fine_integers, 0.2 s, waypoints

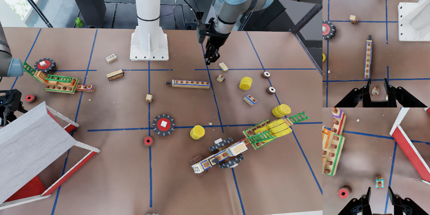R 541 -599 76, 0 0 -100, 99 14 0, 55. L 283 309 170, 0 0 -100, -100 2 0, 45. Camera 803 5 700, -42 7 -90, 6 100 5
54149,-59933,7586,-20559,-23735,4,5478,28330,30933,17018,-21982,22443,-69,4514

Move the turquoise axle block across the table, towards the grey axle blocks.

54436,-60018,7360,-20527,-23765,-7,5506,28327,30946,17012,-21982,22446,-78,4503
